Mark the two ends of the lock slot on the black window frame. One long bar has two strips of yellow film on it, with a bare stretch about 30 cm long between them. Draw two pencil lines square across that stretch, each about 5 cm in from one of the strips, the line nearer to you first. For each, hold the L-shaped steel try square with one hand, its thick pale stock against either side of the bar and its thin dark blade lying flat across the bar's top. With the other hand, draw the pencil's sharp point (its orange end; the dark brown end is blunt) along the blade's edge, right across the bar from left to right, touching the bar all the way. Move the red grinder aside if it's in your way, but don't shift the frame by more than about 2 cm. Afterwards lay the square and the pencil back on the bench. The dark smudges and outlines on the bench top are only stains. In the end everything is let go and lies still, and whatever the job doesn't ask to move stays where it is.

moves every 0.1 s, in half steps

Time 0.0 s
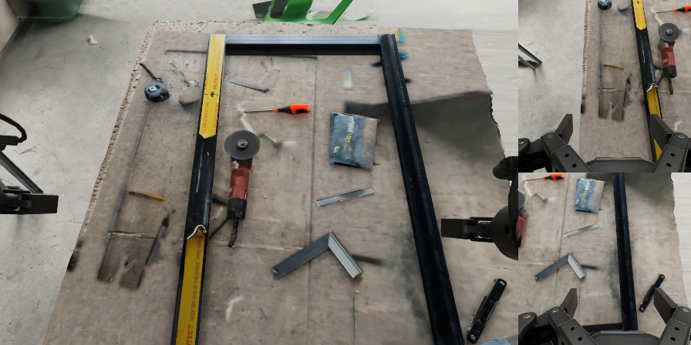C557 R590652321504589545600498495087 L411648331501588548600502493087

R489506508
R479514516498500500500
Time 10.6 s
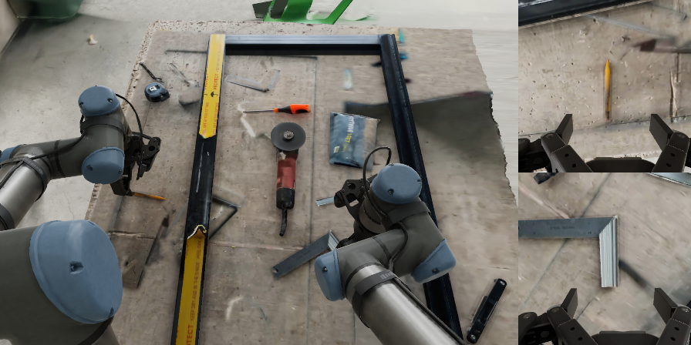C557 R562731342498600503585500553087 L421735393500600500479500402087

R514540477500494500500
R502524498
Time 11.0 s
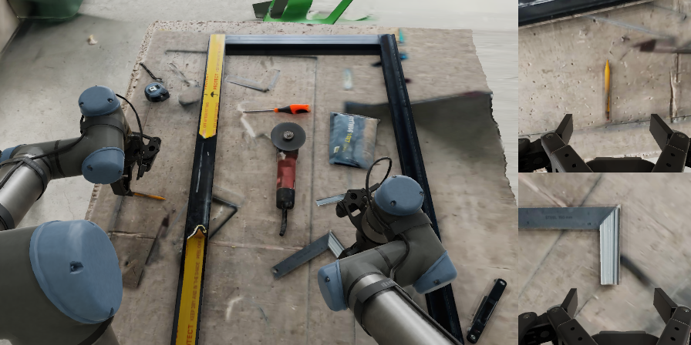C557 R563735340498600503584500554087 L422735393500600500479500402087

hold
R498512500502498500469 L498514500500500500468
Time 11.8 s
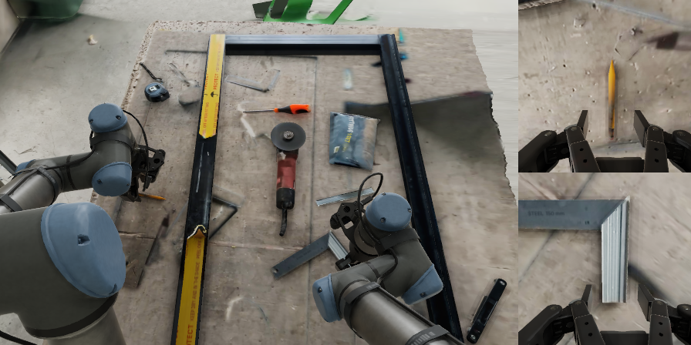C557 R562749340498600504584500554056 L421749394500600500479500402055

R500528500 L498530498
R500512500 L498512498
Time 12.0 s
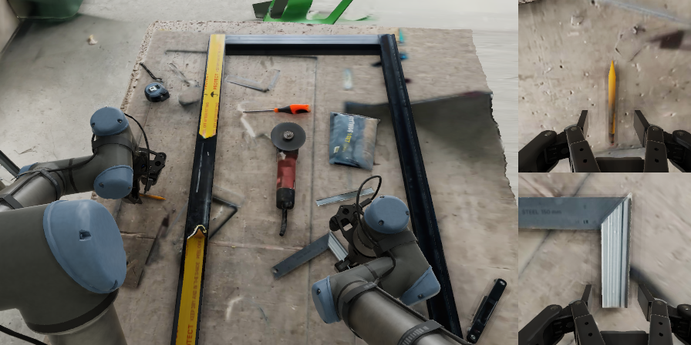C557 R562752340498600504584500554056 L421752394500600500479500402055

R500506498 L498506498
hold
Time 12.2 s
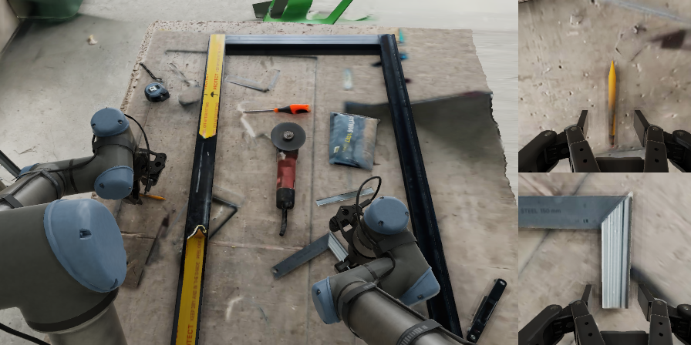C557 R562752340498600504584500554056 L421753393500600500479500402055

hold
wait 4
R502500500500500500460 L500500500500500500460
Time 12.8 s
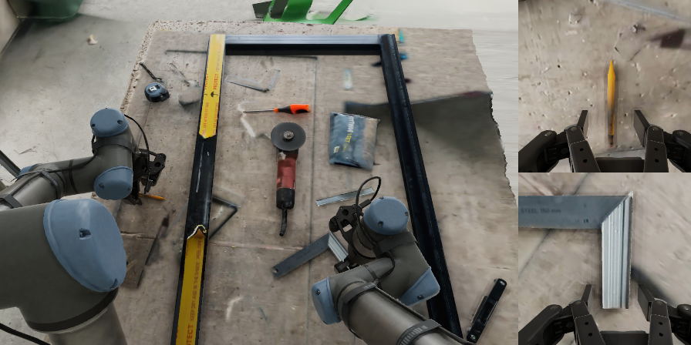C557 R562752340498600504584500555055 L421753393500600500479500402055

R502500500500500500460 L500500500500500500460
R500500500500500500460 L500500500500500500460
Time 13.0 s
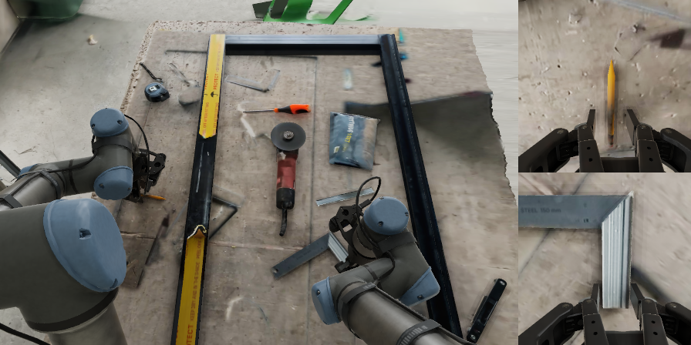C557 R562752340498600504584500555036 L421753393500600500479500402030

R500500502500500500461 L500500500500500500462
R500500500500500502467 L500500500500500500478
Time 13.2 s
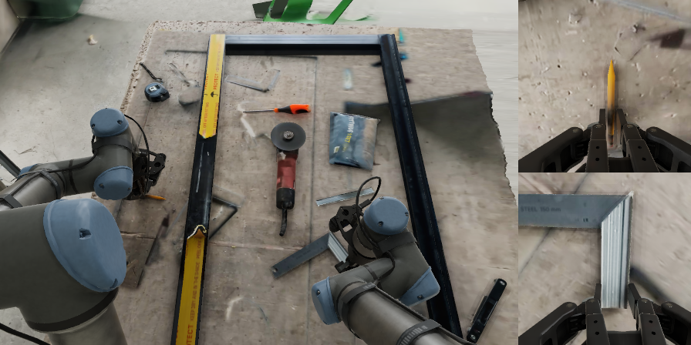C557 R562752340498600504584500555033 L421753393500600500479500402011

R500500500500500502467 L500500500500500500485
R500500500500502500467 L500500500500500500493
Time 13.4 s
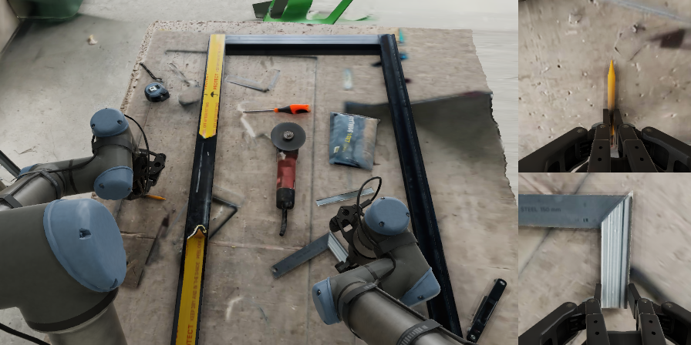C557 R562752340497600504584500554032 L421753393500600500479500402007

L500500500500500500493
L500500500500500500493
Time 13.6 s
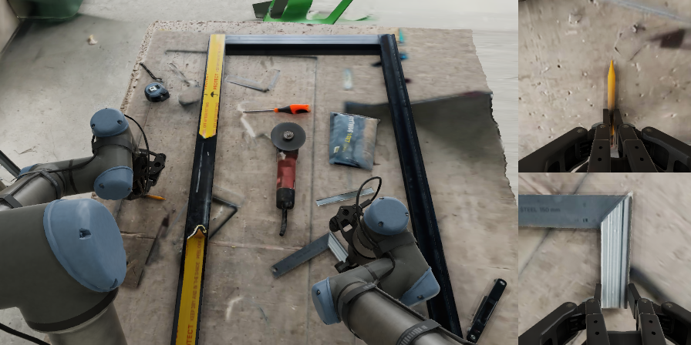C557 R562752340498600504584500554032 L421753393500600500479500402007

hold
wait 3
L500484500
